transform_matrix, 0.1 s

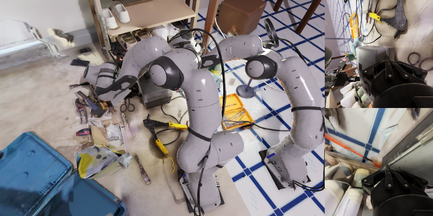R 750 241 124, 42 28 -86, -62 78 -5, 0. L 508 430 119, 1 -69 -72, -4 72 -69, 0. Camera -261 474 1056, 57 -13 -81, -23 -97 0
right matrix: -0.655 -0.625 0.425 0.750 -0.559 0.779 0.284 0.241 -0.508 -0.051 -0.860 0.124; gripper: 0.000
left matrix: -0.999 -0.044 0.012 0.508 -0.040 0.720 -0.693 0.430 0.021 -0.692 -0.721 0.119; gripper: 0.000

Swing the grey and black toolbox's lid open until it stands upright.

right matrix: -0.644 -0.630 0.433 0.752 -0.558 0.775 0.298 0.248 -0.524 -0.050 -0.850 0.135
left matrix: -0.997 -0.055 0.062 0.509 -0.083 0.677 -0.731 0.422 -0.002 -0.734 -0.679 0.128
